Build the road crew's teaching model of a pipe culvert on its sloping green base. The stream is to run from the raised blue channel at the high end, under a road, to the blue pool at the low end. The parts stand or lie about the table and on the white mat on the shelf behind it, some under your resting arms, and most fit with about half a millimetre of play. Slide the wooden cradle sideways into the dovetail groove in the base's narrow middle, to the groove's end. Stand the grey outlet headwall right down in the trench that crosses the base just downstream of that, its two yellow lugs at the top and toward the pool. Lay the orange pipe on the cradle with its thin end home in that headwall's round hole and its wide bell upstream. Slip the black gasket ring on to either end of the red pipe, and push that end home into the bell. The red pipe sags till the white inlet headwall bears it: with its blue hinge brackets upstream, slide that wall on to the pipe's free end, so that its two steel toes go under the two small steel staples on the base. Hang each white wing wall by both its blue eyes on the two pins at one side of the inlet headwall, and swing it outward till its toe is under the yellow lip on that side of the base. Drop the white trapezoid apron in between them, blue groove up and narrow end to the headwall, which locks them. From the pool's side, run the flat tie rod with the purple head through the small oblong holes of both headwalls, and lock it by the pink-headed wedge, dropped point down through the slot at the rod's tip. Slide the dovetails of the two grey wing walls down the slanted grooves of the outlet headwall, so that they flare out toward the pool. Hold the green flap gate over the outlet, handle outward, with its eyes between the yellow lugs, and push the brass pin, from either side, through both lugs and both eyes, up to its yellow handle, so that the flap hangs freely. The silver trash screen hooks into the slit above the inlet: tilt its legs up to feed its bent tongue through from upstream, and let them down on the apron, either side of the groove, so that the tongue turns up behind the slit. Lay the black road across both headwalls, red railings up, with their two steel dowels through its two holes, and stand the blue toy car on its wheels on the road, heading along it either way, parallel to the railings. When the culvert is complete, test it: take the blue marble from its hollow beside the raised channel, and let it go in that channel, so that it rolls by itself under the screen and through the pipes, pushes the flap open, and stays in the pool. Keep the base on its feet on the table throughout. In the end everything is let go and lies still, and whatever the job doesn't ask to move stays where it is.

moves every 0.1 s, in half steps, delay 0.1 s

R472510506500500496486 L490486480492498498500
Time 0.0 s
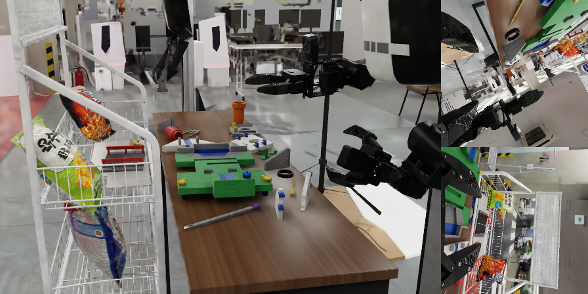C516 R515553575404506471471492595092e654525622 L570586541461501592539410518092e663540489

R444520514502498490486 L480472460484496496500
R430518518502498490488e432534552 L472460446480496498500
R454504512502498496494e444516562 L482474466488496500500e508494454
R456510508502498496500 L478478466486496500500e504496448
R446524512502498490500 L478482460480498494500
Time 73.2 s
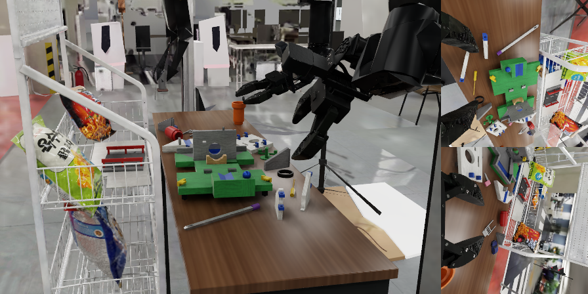C516 R514576645409532474468483593065e589483673 L535570489459577549510451587092e633523430

R522512546494512510500
R518500562488522518500
R520510538492512510500e504558484
R520506548494514512500
R518498562490520518500
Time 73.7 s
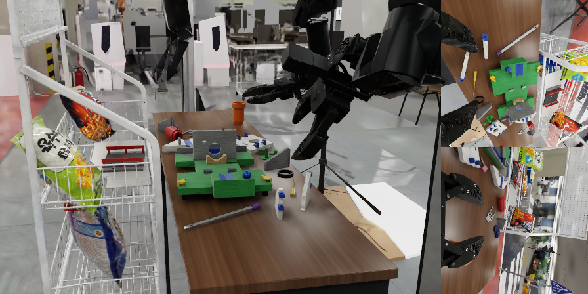C516 R518577656403521484482488598065e586499668 L535570489459577549510451587092e633523430

R518498558490520516500e592540499
R523494582490526520500e610548491
R527494594490528522500e610552483
R529494592490528520500e598552477
R525506576494522514500e572546474
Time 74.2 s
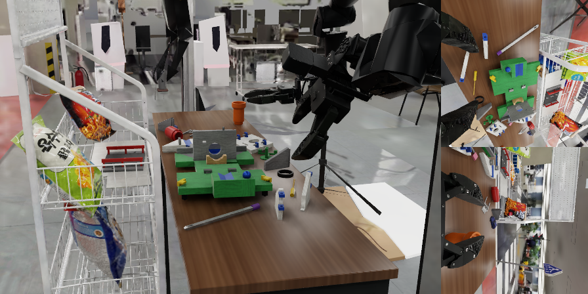C516 R521578666400508495495496600065e601509666 L535570489459577549510451587092e633523430

R512514542498512508500
R502516518498506506500
R502514514498506504500
R500512512e528522480
R500510510500504504500e532522478
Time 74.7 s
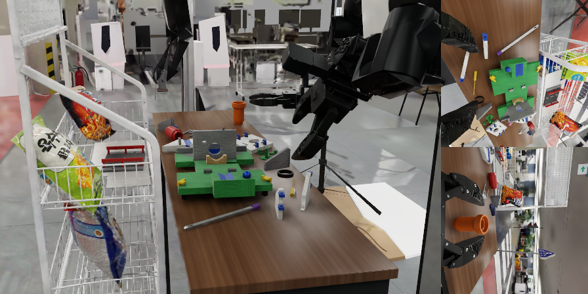C516 R523581674400502503503499600065e611518661 L535570489459577549510451587092e633523430

R504508518500506504500
R504510514498504504500
R500508510
R500504506
R498498504e512504494
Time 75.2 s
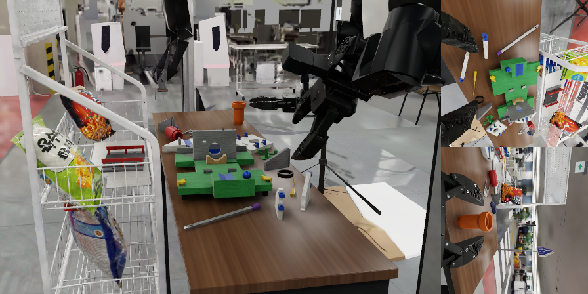C516 R524584676400500506506501600065e616522656 L535570489459577549510451587092e633523430

Re512502496
R504500506
hold
hold
hold
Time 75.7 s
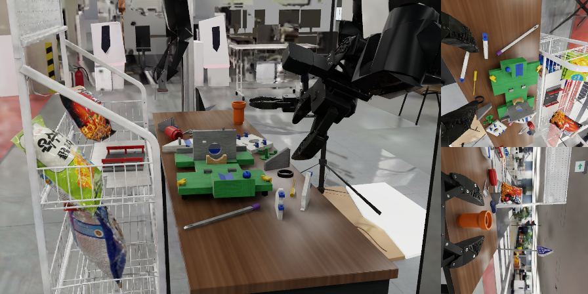C516 R524584676400499506506501600065e617523655 L535570489459577549510451587092e633523430

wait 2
R486512500
R472526500
R478518502
R480514506
R480518504
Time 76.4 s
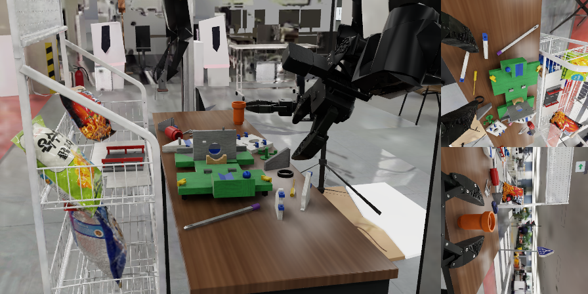C516 R520588676400499505505501600065e615527652 L535570489459577549510451587092e633523430

R478518502e494526472
R488508504e502516480
R492504512
R490506508
R488512502
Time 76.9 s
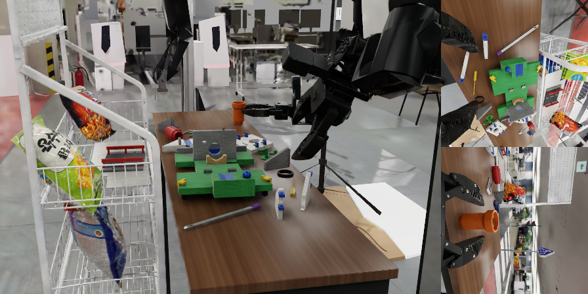C516 R517591676400499505505500600065e614532647 L535570489459577549510451587092e633523430

R488510502
R488510504
R488508504
R492504504500500500460
R496502502500500500460
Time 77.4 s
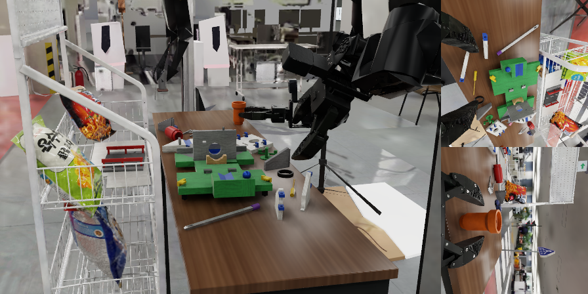C516 R514593676400499505505501600061e611535644 L535570489459577549510451587092e633523430

R500500502500500500463
R500500500500500500481
R500500502500500500482
R500500502500500500482
hold
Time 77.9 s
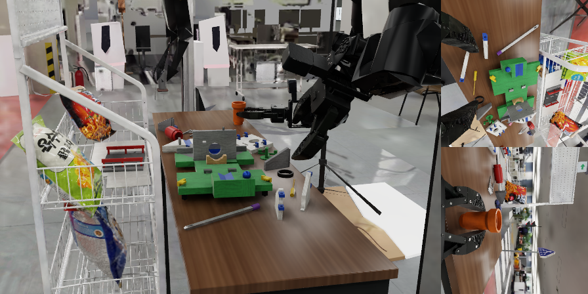C516 R514594676400499505505500600040e611533645 L535570489459577549510451587092e633523430

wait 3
R500460500
R500420500
R504394492
R506394480498496498490
R502408456506492488490
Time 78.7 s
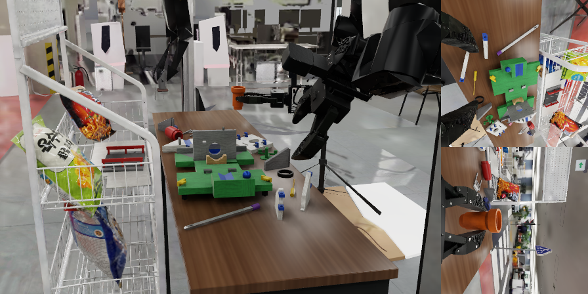C516 R513577678400499507507499600040e612517660 L535570489459577549510451587092e633523430

R496424432512486478490e450348572
R495460420516482474490e426368547
R495486420518484472490
R496500446510488482490
R498508438508486480490
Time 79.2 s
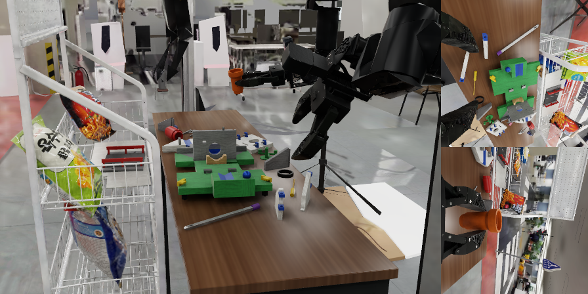C516 R511563664401516498496485599040e593486673 L535570489459577549510451587092e633523430

R502510438516488474490
R494506436510484480490
R504508448512488480490
R502508442518490474490e424440455
R492496446512490484490e452448470
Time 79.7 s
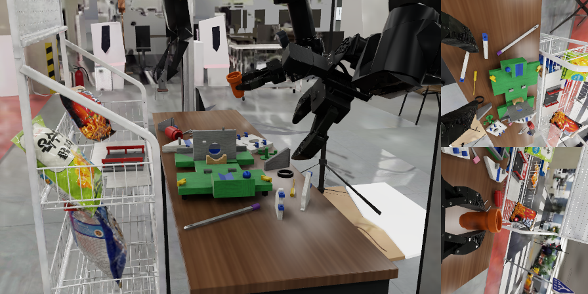C516 R510565651406533492483475595040e565476664 L535570489459577549510451587092e633523430

R502498454512492482490
R498504440516488476490
R494498448510490484490e452454452
R502504454512492480490e462454450
R498504444518490476490
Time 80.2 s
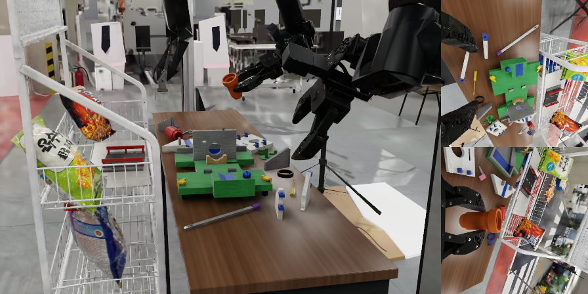C516 R509565638414549489470467590040e549463650 L535570489459577549510451587092e633523430

R494496446510488484490
R504502450512490482490
R498502444518490476490
R500498446510490482490e471458416
R502500452512490482490e487454420
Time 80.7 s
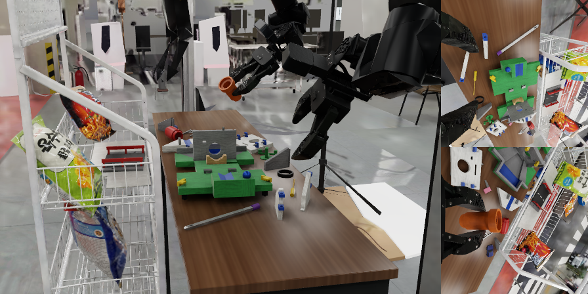C516 R507565624425565489456463581040e537452627 L535570489459577549510451587092e633523430

R496502442518488476490
R496494444510488484490
R502498446508488486490e516446448
R498504440514484480490e530430444
R488492436508484486490
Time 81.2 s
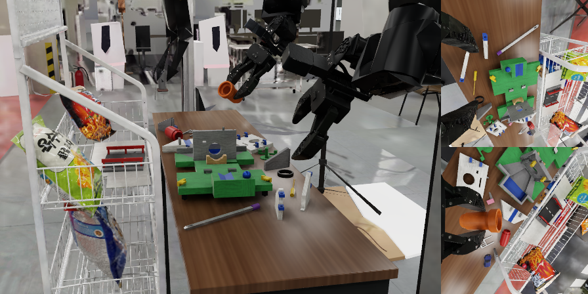C516 R506567613438578491442462572040e537440609 L535570489459577549510451587092e633523430

R490492438508482488490
R494500436512480484490e534450466
R492496436508482488490e532454492
R486492434504480490490
R488498430506476486490
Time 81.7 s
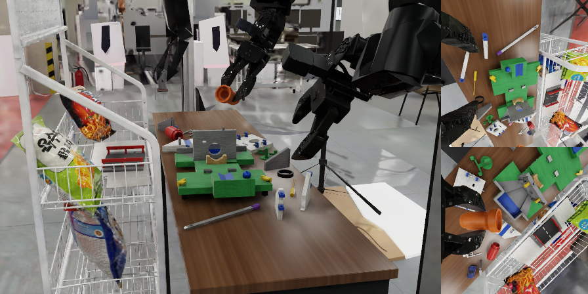C516 R505566598450586489427465559040e544427598 L535570489459577549510451587092e633523430

R486496440506478490490e518478494
R486496440506478490490e516480512
R484496430506476488490
R484494434506480492490
R486496440508480490490e504496496
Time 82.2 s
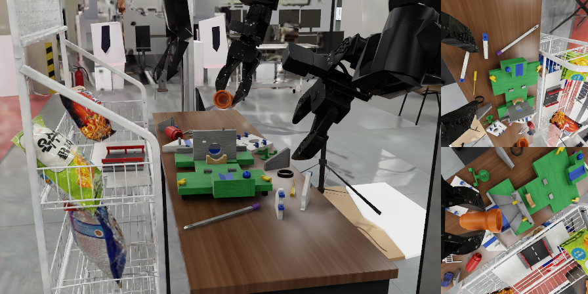C516 R503566583463592486413472541040e548423593 L535570489459577549510451587092e633523430

R490500434508476486490e498500506
R482494434504480490490
R486496438506478490490
R488500434508476486490e488516490
R486500440506480490490e482518508
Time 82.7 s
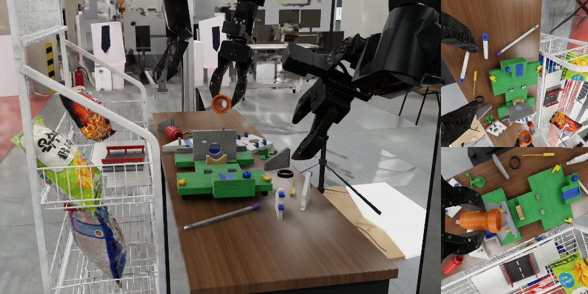C516 R501566569477597488404481522040e548423589 L535570489459577549510451587092e633523430

R486498436504480490490
R492502432506476484490
R488500440506480490490e480528488
R486504442506480490490e476536492
R490510432506476484490
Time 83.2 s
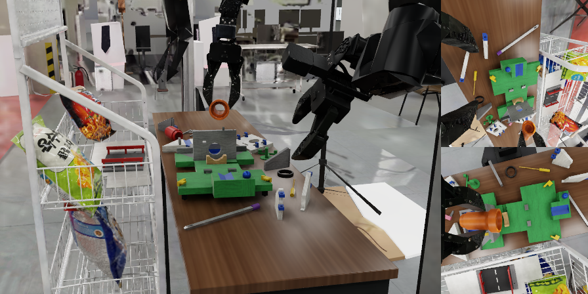C516 R499566555491599491400491504040e544429586 L535570489459577549510451587092e633523430

R488508438506480490490
R490532458504488494490
R496558468502490494490e464568496
R502554480502494494490e468560506
R502548488
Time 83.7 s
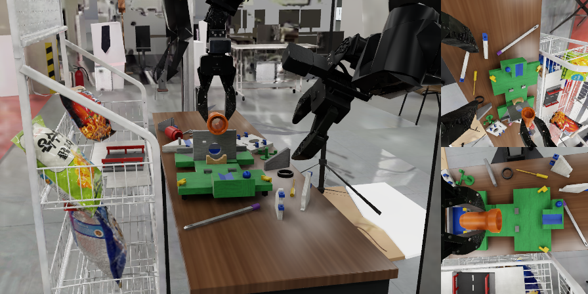C516 R498575543500600495401500489040e536443583 L535570489459577549510451587092e633523430

R498548494
R502552500e478550518
R502532500e480540528
R504524496
R502524492
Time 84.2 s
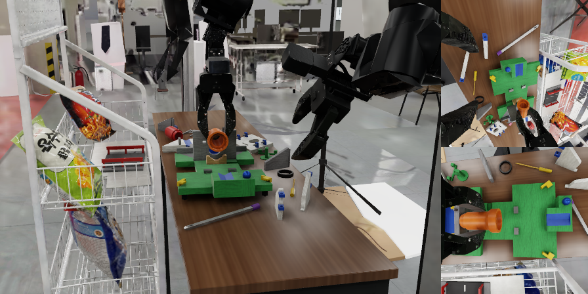C516 R497583543501600495401500490040e532452586 L535570489459577549510451587092e633523430

R500526498
R500522500e488534524
R500518500e486536532
R504518496
R504516492
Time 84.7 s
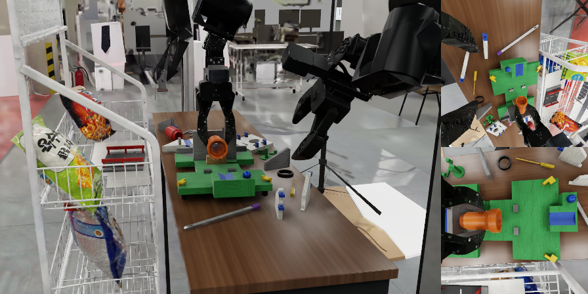C516 R497588543501600495401500490040e530459590 L535570489459577549510451587092e633523430

R500516498
R500512498e494526518
R500508498e494522518
R504504496
R504500496
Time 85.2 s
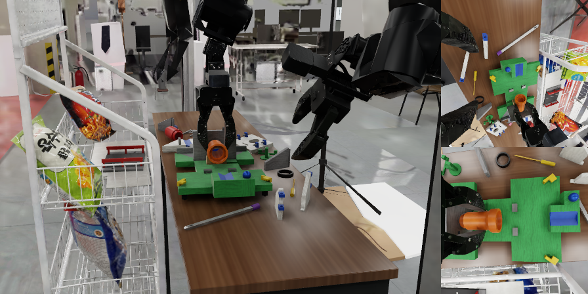C516 R497591543500600495401500490040e529463592 L535570489459577549510451587092e633523430

hold
hold
R500506502
R500512504498500502490
R502510504
R504508506e496518522
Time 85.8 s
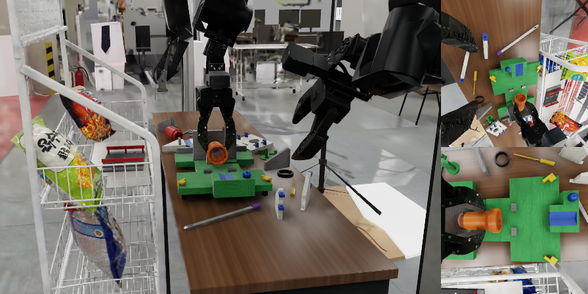C516 R497591543500600494401499490040e528464592 L535570489459577549510451587092e633523430

R502508502e496520522
R506506500
R504502498
hold
hold
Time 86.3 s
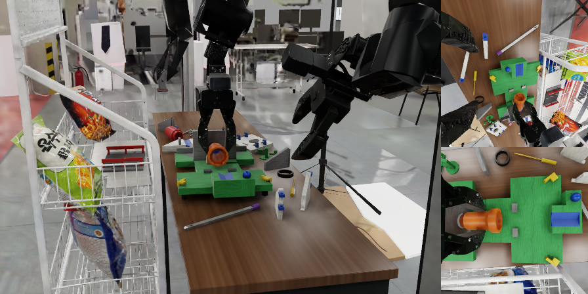C516 R497593544500600494401499490040e528467595 L535570489459577549510451587092e633523430

hold
R500502502
R500502504
R500502504
R500500504
R502500504e498512518
R500502506e498514520
R504502502
R502502502
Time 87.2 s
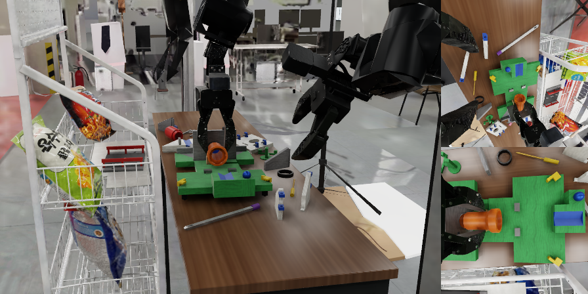C516 R497593545500600494401499490040e528468598 L535570489459577549510451587092e633523430

R500500504
R500500506
R500502508
R498502510
R498502510e500508518
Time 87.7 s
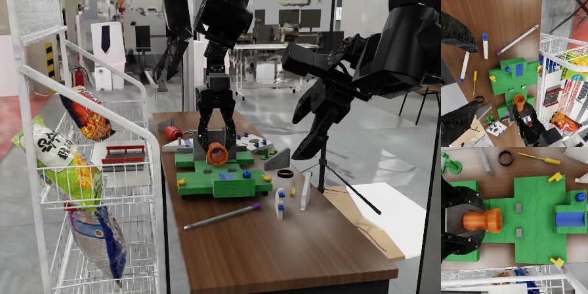C516 R497593546500600494401499490040e528469599 L535570489459577549510451587092e633523430

R498502510e500510518
R502502504
hold
hold
hold
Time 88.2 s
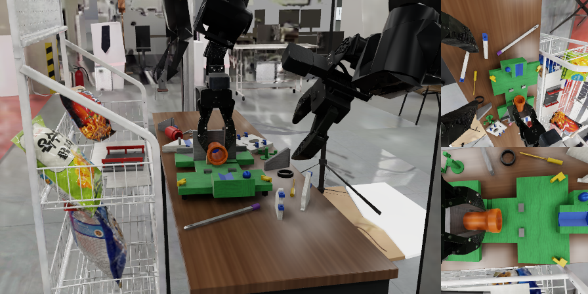C516 R497593547500600494401499490040e528470601 L535570489459577549510451587092e633523430

R500500502500500500518
R500500502500500500518
R500500500500500500516
R500500500500500500507
hold
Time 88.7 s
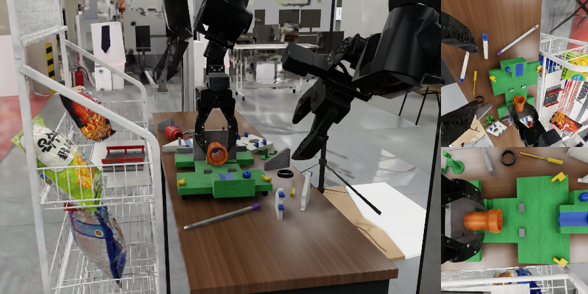C516 R497593548500600494401499490055e528470602 L535570489459577549510451587092e633523430

hold
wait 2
R500482500
R500466500
R498434500500500500506
R500414498500500500506
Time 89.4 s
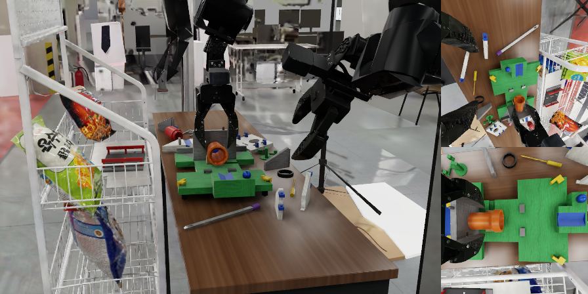C516 R497588548500600494401499490057e528466603 L535570489459577549510451587092e633523430

R488400512502496504507
R482400530508494504500
R474434552514494506500
R470468562516492506500
R474488572518490504500
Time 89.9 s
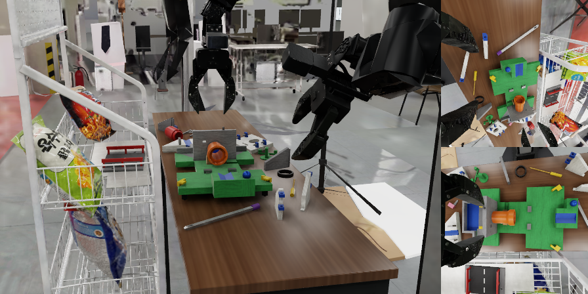C516 R493569555497600501401497485064e531452606 L535570489459577549510451587092e633523430

R482490544510494504500
R482496542510494504500
R476498556516492504500
R470500570518492504500
R480498542512494504500
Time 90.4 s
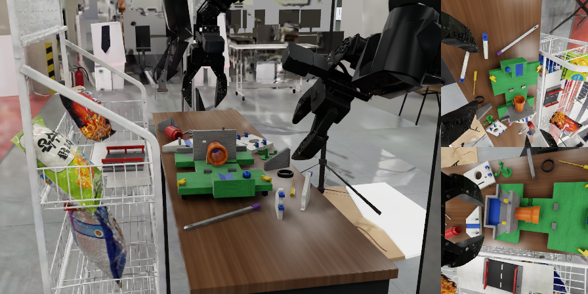C516 R486567571492599515403496476064e532449607 L535570489459577549510451587092e633523430

R480498546512494504500
R474498556516492504500
R470500570518492504500
R480500544510494504500e500502508
R480498544512494504500
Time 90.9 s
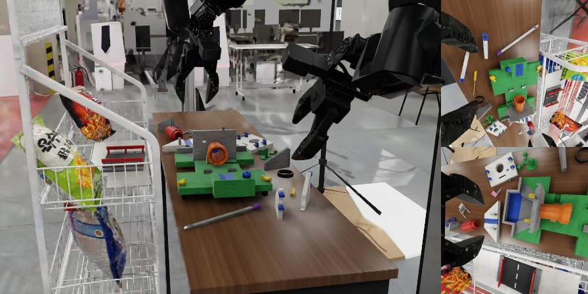C516 R480567584487596525405495470064e533448607 L535570489459577549510451587092e633523430

R478498556516492504500
R472500568518492506500
R480498546510496504500
R482500544512494502500
R472496556516492504500
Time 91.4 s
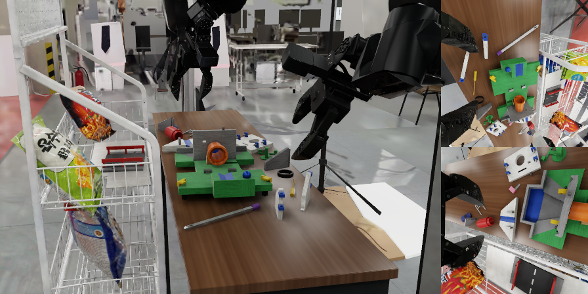C516 R475567596482592535407495464064e533448608 L535570489459577549510451587092e633523430

R468498570518492506500
R480498544512494504500e498506510
R480502544512494504500
R476506556514492504500
R472506572518492504500
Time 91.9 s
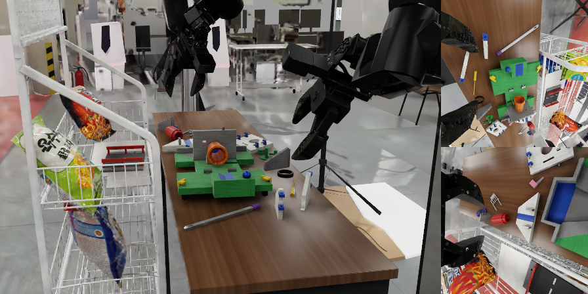C516 R469567609475586545410497457064e532449609 L535570489459577549510451587092e633523430

R482502544512496504500
R484518536510494504500
R478534544512492504500
R480546560516494502500
R484556540510496502500
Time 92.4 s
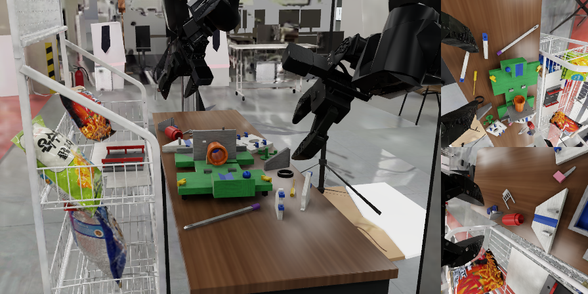C516 R463571622469579553413499451064e531455608 L535570489459577549510451587092e633523430

R492568520e488566502
R496570510502498500500
R498548506
R498536502
R496534496
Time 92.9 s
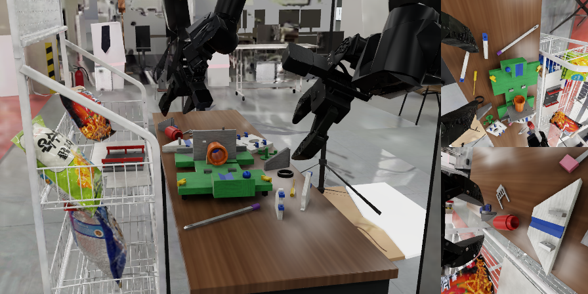C516 R461585627468577555414500450064e528467608 L535570489459577549510451587092e633523430

R500536496
R498528498
R496522498
R498518496
R498516496
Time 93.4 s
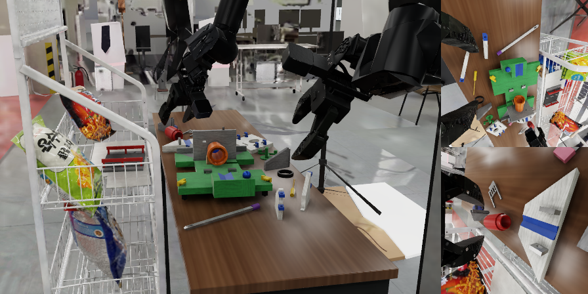C516 R461593627468577555414500450064e528474606 L535570489459577549510451587092e633523430

R498516496e502522506
R498516498e502522508
R502516500
R500508500
hold
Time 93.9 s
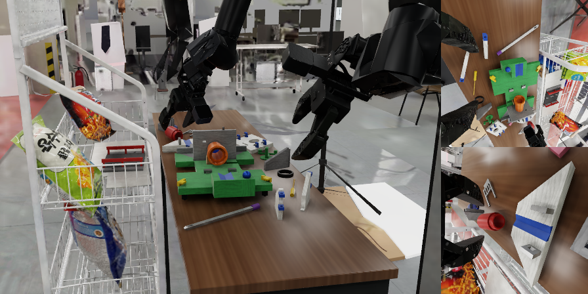C516 R461596626468577555414500449064e528478607 L535570489459577549510451587092e633523430

hold
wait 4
R500508500
R498514498
R500516498502500500500
R500516498
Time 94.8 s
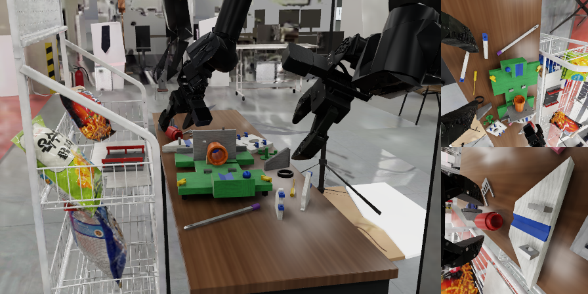C516 R461598626468577555414500449064e528480606 L535570489459577549510451587092e633523430

R500516498
R498514500
R498508498500502502460
R500502500500502502460
R500500498500500500464
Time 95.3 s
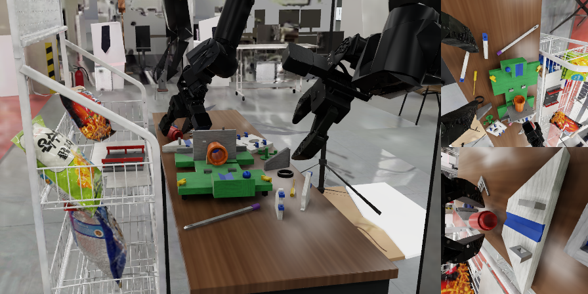C516 R461601626468576556413500450048e528483605 L535570489459577549510451587092e633523430

R500500500500500500482
R500500500500500500482
R500500498500500500482
hold
hold
hold
